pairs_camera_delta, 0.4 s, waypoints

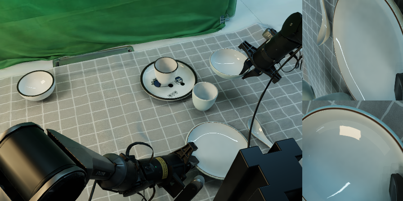R 285 -82 812, -28 38 88, 66 74 -11, 6. L 105 159 683, 68 4 73, -51 74 44, 7. Camera 661, 0 -63 -77

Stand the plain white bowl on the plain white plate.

R: position x=-5 y=+4 z=-30 rotation rx=+0.1 ry=-1.0 rz=-1.3 grip=-6 | L: position x=+1 y=-1 z=-1 rotation rx=+0.2 ry=+0.4 rz=-0.4 grip=+21
